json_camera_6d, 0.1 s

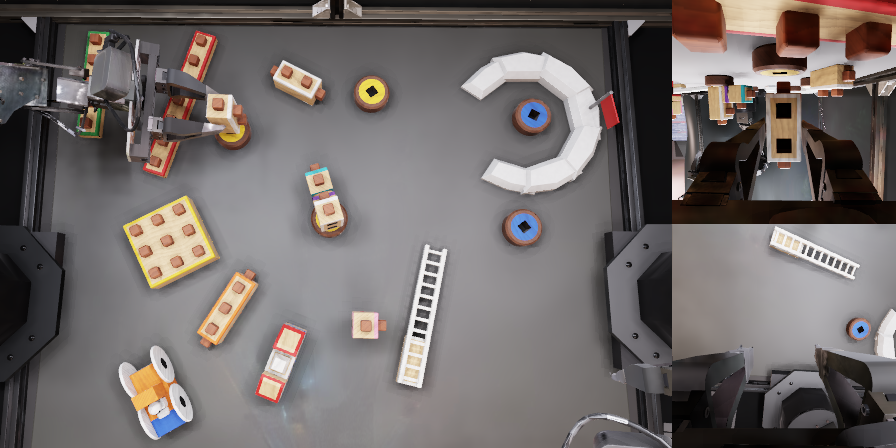R 254 161 434, -21 9 97, -10 -99 7, 50. L -156 -147 663, 96 8 27, 5 -99 13, 31. Camera 712, 0 -14 -99
{"right": {"position": [0.254, 0.161, 0.434], "rotation": [-0.974, 0.080, -0.213, -0.096, -0.993, 0.068], "gripper": 0.050}, "left": {"position": [-0.156, -0.147, 0.663], "rotation": [-0.273, 0.107, 0.956, 0.051, -0.991, 0.125], "gripper": 0.031}}

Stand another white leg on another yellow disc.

{"right": {"position": [0.254, 0.161, 0.434], "rotation": [-0.974, 0.078, -0.214, -0.094, -0.993, 0.068], "gripper": 0.050}, "left": {"position": [-0.156, -0.145, 0.665], "rotation": [-0.261, 0.113, 0.959, 0.051, -0.990, 0.130], "gripper": 0.000}}
